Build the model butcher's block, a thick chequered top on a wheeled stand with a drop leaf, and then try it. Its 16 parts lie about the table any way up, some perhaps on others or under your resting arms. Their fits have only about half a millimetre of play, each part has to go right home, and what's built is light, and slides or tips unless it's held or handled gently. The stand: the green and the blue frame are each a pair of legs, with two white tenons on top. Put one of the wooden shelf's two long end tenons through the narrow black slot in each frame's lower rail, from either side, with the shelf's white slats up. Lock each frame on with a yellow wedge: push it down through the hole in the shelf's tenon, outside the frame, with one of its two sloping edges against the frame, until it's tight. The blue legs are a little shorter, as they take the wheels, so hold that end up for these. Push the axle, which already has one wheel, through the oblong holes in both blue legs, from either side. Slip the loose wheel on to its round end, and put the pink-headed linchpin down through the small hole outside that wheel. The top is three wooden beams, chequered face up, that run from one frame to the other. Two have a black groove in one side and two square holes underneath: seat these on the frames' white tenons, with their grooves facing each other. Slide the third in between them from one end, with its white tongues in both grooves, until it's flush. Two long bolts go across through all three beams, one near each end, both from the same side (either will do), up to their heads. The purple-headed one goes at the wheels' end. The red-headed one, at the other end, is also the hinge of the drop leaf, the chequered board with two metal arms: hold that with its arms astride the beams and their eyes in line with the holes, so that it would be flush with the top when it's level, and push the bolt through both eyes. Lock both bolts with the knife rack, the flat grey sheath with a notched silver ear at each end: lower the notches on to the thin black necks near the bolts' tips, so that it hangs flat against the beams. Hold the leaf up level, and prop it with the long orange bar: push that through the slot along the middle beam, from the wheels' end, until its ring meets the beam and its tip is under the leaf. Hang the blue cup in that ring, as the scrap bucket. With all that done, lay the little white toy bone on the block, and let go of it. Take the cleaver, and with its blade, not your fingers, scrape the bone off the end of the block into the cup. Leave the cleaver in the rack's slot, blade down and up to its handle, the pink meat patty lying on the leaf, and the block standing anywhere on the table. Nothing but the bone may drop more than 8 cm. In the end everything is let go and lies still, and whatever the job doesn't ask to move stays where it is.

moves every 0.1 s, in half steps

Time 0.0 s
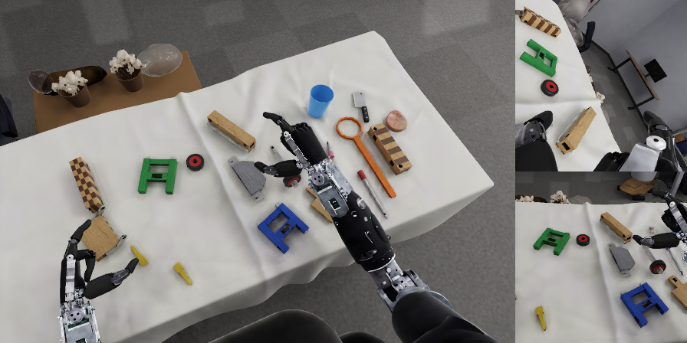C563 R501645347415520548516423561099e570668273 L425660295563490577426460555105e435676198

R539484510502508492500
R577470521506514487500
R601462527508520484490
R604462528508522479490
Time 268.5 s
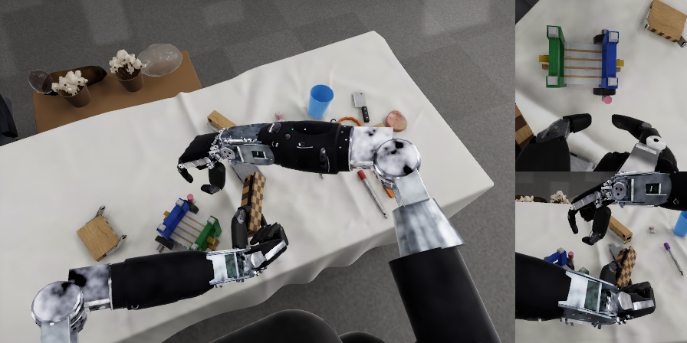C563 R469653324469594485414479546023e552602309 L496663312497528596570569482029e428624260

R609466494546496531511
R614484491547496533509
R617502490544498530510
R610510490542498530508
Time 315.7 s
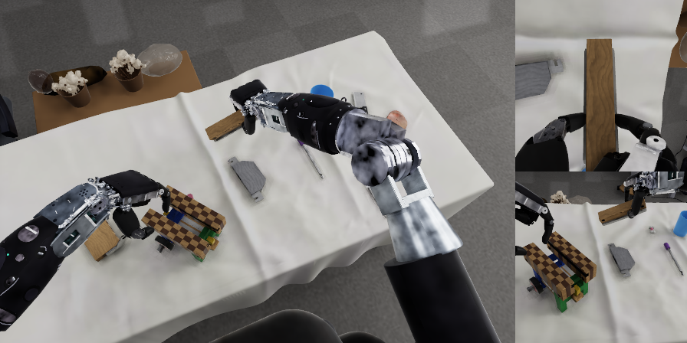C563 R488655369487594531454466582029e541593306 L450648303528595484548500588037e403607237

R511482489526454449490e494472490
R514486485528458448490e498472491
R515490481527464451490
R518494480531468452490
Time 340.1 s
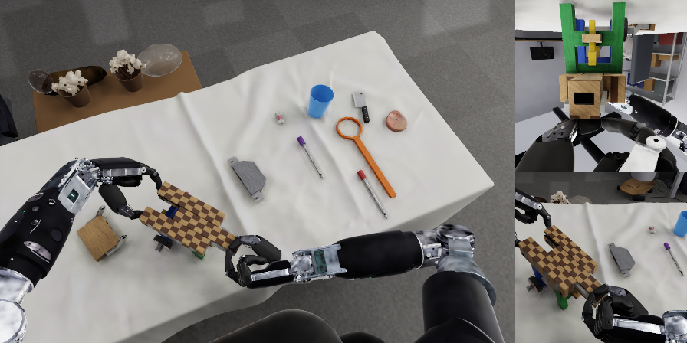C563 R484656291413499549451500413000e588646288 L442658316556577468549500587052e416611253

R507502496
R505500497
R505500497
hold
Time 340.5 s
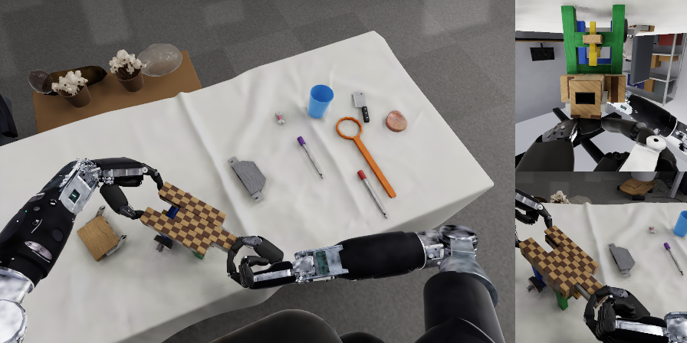C563 R485656291413499549451500413000e589646288 L442658316556577469549500587052e416611253

hold
hold
R509498498502500501514
R517498498502498501514
R493514517501496502540
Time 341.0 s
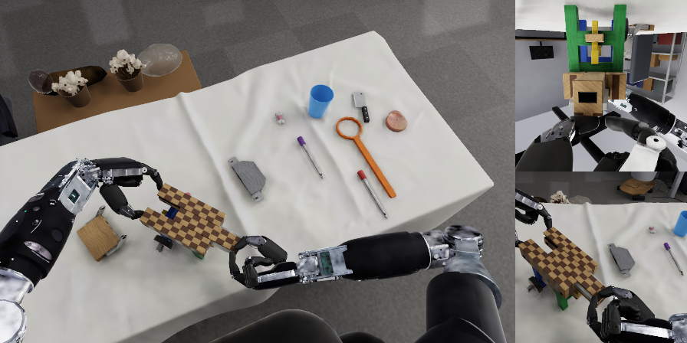C563 R486656290412498547453500412015e591645287 L441658317556577469548500588052e416611253

R467528537501494502540e464488534
R462530542501500498530e456484540 L505502497
R500500500500500500516 L511506497
R500500500500500500508 L507504498
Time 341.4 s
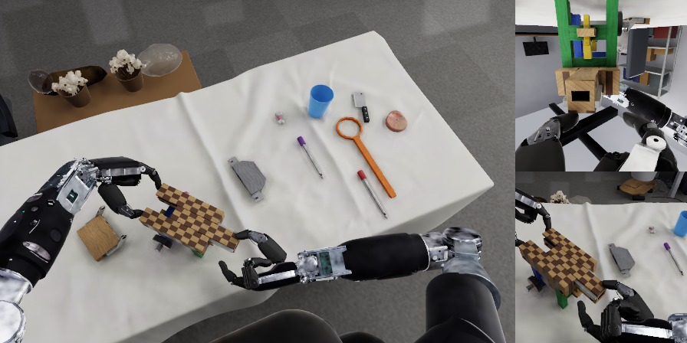C563 R486655290411495546454499411050e590646287 L441658317556577470547500588052e416610253

R502488494 L503502497
R503494497 L502502499
L502500501
hold
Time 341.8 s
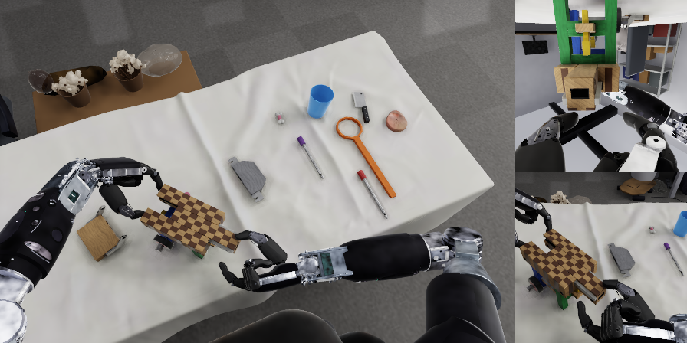C563 R486653289411494545454499411051e591646287 L442658316556577469548500587052e416611253

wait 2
R507494498
R514490493
R514492493
R512500501501500498484e507466520
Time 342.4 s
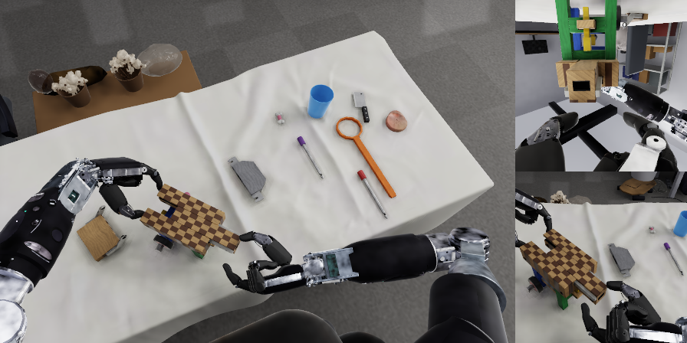C563 R488652288411494546454498411050e593644287 L442658316556577469548500587052e416611253

R511506507499500498484e504460526
R508508508501498496494
R506508508501498496482
R504508507499498498482
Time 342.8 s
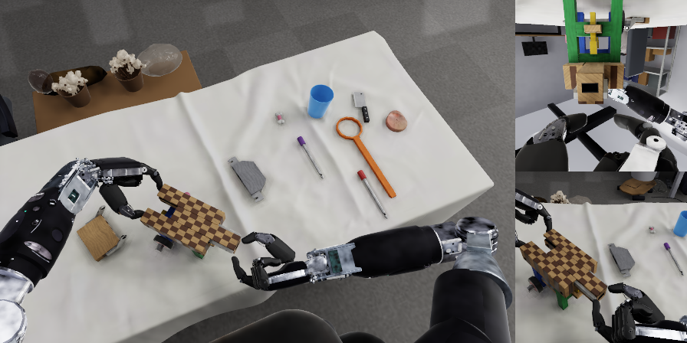C563 R490653289411495545455499411025e594638289 L442658316556577469548500587052e416611253

R504508507499500498495
R504508507e498476516
R505508505499500498500e497472518
R503504505
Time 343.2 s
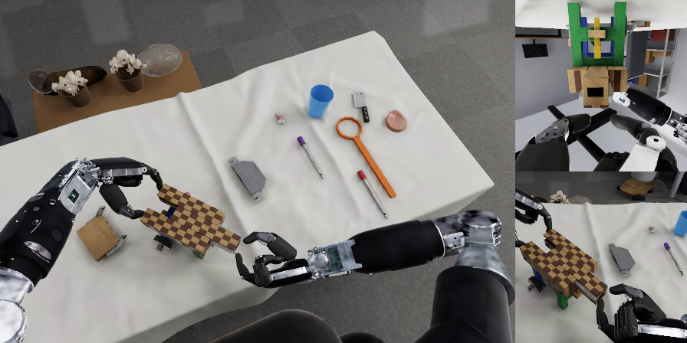C563 R491655291411497545455499411022e594635291 L442658316556577469548500587052e416611253

R501506504501498498488
R500508506501498498488
R500508506
R500508506e495484511
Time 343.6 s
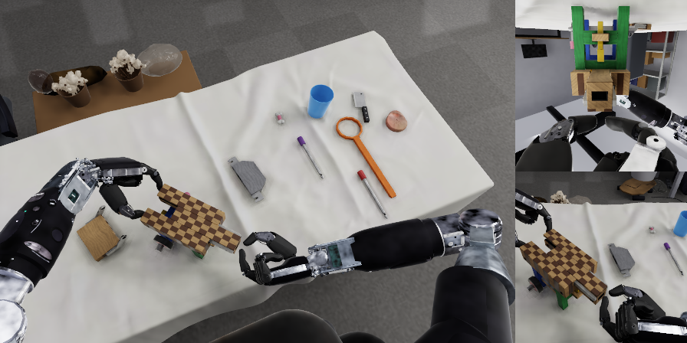C563 R491656292410497544456500410009e594635292 L442658316556577469548500587052e416611253

R501506504e494482513
R497502503501500496493
R495504503499500498493
R493506504
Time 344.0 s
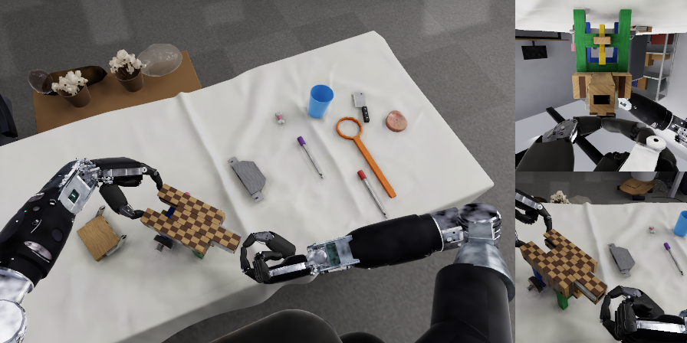C563 R491656292410498544456500410000e593633293 L442658316556577469548500587052e416611253

R493506502 Le503490503
R496502499 Le503490503
Re496492507
Re496492507
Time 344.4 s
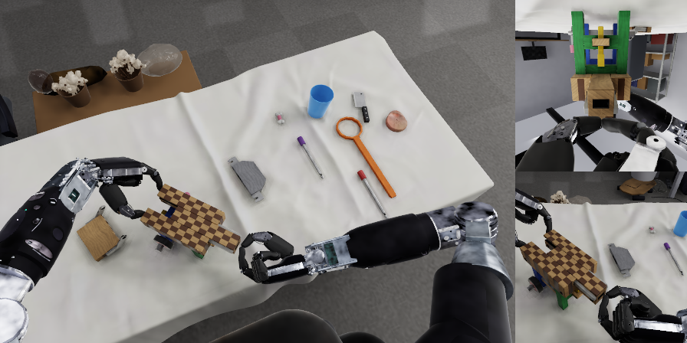C563 R490657293410498544456500410000e592633294 L442658317556577469548500588052e417610253

hold
hold
hold
hold
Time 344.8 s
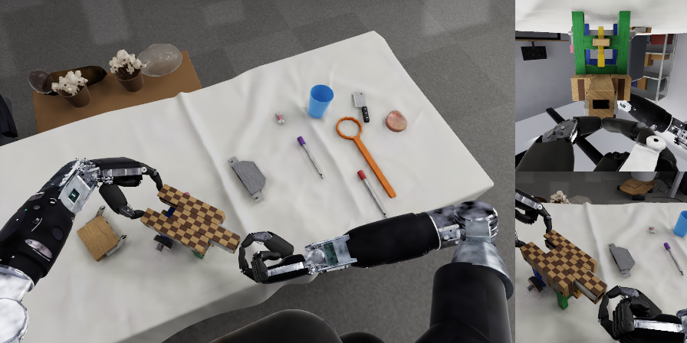C563 R490657293410498544456500410000e591633294 L442658317556577469548500588052e417610253

hold
hold
R495500503
R493500504
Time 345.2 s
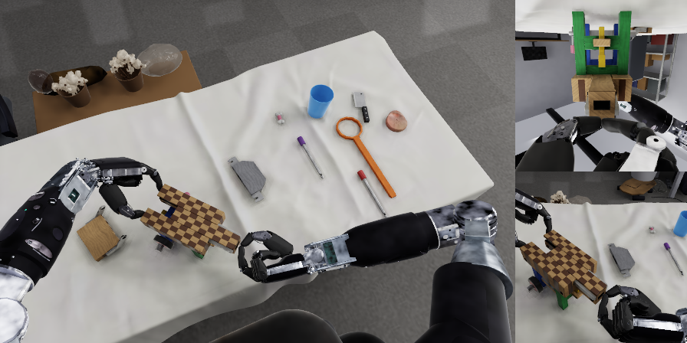C563 R489657293410499544456500410000e591633295 L442658317556577469548500588052e417610253

R493500502
R493500502
R491498504
R491498504e486492513
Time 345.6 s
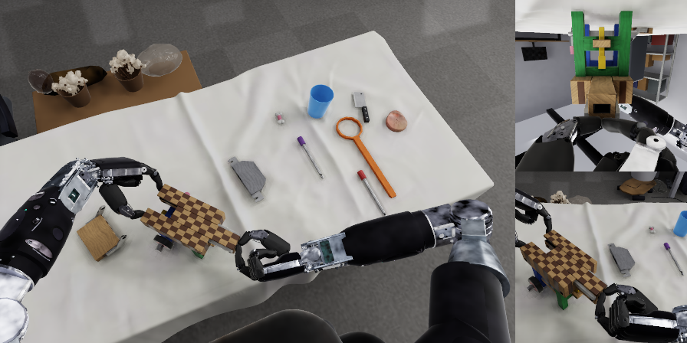C563 R488657294410499544456500410000e590633295 L442658317556577469548500588052e417609253

R491498504501500498500e486490513
R491500504
R491500504
R491500504
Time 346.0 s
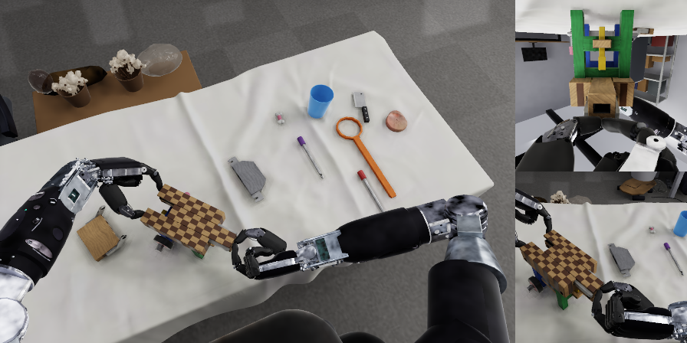C563 R486657295410500544456500410000e588632297 L442658317556577469548500588052e417609253

R491498502
R491498504
R493498502
hold
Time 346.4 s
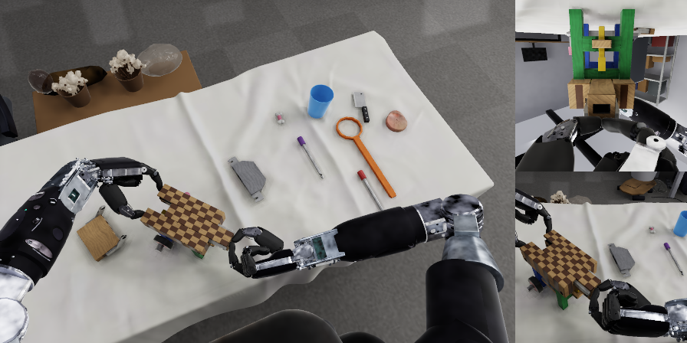C563 R485657295410500544456500410000e586633298 L442658317556577469548500588052e417609253

hold
hold
R495498503
R493500504
R493500504
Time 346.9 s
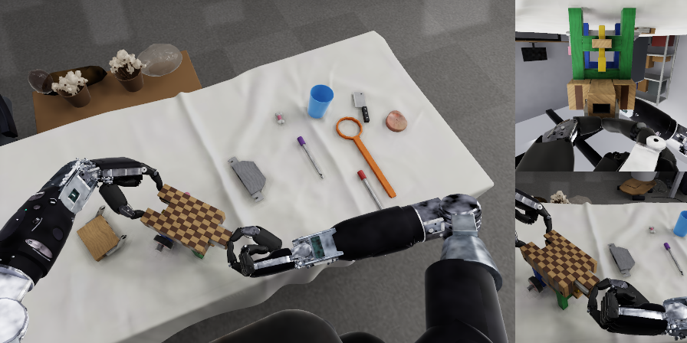C563 R484657296410500544456500410000e586633298 L442658317556577469548500588052e417609253

R493500502
R491500502
R491500504
R493498504
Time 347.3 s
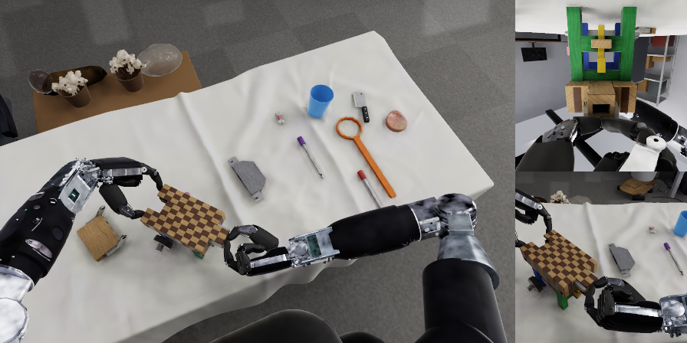C563 R482657296410500544456500410000e584634298 L442658317556577469548500588052e417609253

R493498504
R491500504
R491500504
R491500504e490494508
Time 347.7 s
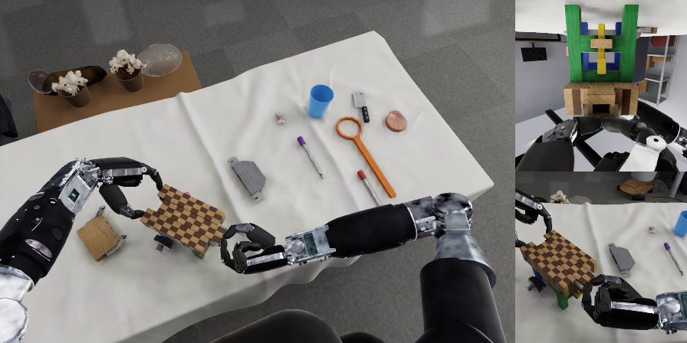C563 R481657297410500544456500410000e583634299 L442658317556577469548500588052e417609253

R493498504e490492508
R496500501
hold
hold
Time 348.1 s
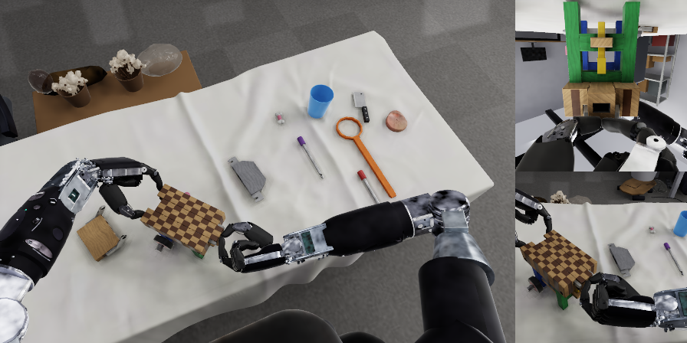C563 R480657297410500544456500410000e582633300 L442658317556577469548500588052e417609253

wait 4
R498500501
R493500504
R493500504
R493500504
